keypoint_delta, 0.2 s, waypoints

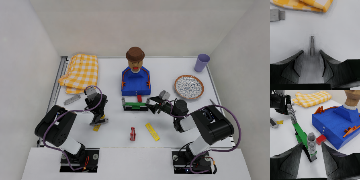R 67 821 429, -85 0 52, 52 -1 85, 46. L -281 914 472, -40 50 77, 89 1 46, 40. Camera 935, -2 85 53, 100 2 0

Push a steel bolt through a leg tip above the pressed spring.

R500500500498500496502500504 L500500500495500497505500502
